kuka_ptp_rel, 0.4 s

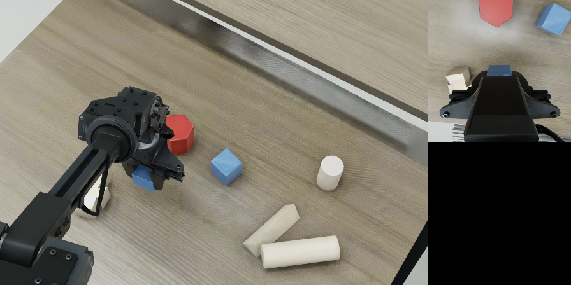R joints 19 11 19 1 60 8, 296 104 66, 0 1 -100, 17 -98 -1, 30. Camera 31 -188 844, 39 28 -88, 58 -81 0

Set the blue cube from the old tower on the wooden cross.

PTP_REL {A1 11.35, A2 -1.30, A3 3.38, A4 -0.13, A5 -2.25, A6 11.10}
GRIP(19.0)
